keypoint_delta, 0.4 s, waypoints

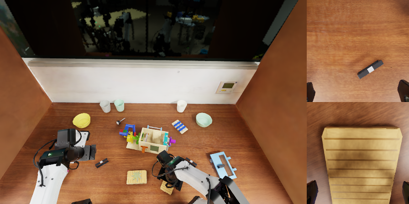R 113 860 208, -1 100 0, 90 1 -44, 83. L -319 687 298, -1 88 48, 100 0 3, 84. Camera 886, 2 73 69, 100 -3 0

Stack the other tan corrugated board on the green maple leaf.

R501504501506501496498499500 L500501499505499500496499500
